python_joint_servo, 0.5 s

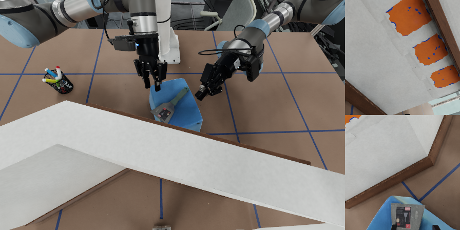R joints 25 -45 109 -99 75 115, 487 -24 262, 55 6 -83, -55 -72 -42, 51. L joints -35 -111 -96 -173 -79 -90, 553 136 302, 67 -69 -26, -18 -49 85, 12. Camera 803 9 703, -41 7 -91, 6 100 5
right.servo_j([0.437, -0.779, 1.896, -1.736, 1.310, 2.006])
right.gripper.move(0.051)
left.servo_j([-0.615, -1.933, -1.670, -3.013, -1.384, -1.571])
left.gripper.move(0.012)

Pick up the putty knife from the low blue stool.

right.servo_j([0.388, -0.636, 1.790, -1.897, 1.283, 2.038])
left.servo_j([-0.651, -1.953, -1.650, -3.022, -1.411, -1.704])
left.gripper.move(0.011)
